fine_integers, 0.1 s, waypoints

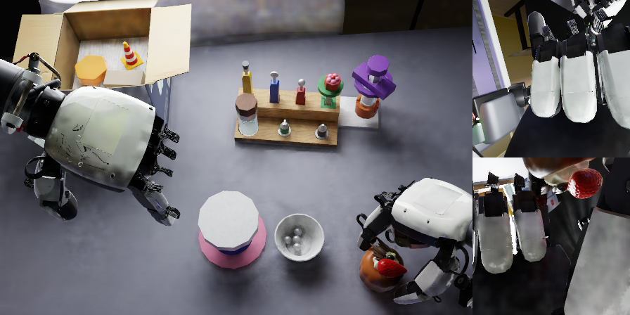R 328 -154 30, -43 76 -50, -88 -48 1, 63, tips 38 116 70, 42 28 76, 22 73 5, 37 71 -9, 48 71 -25. L 347 164 204, -70 5 -71, -7 -100 -1, 88, tips 39 -130 73, 40 -16 78, 22 -72 11, 34 -72 -3, 47 -70 -18. Camera 136 -7 712, 47 7 -88, 1 -100 -8
32832,-15417,3019,-20232,12055,11858,6270,3788,11559,7001,4204,2812,7623,2210,7346,471,3675,7141,-909,4837,7053,-2529,34696,16352,20372,-28697,880,11866,8794,3906,-13050,7294,3979,-1604,7813,2195,-7228,1088,3448,-7170,-323,4706,-7011,-1818

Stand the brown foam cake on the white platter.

32767,-15310,2642,-20210,11951,11850,4195,3820,11363,6992,4214,2894,7612,2210,7346,471,3674,7141,-909,4828,7050,-2540,34703,16290,20364,-28820,856,11759,9259,3929,-12963,7300,4001,-1681,7808,2194,-7228,1088,3441,-7170,-329,4704,-7011,-1820
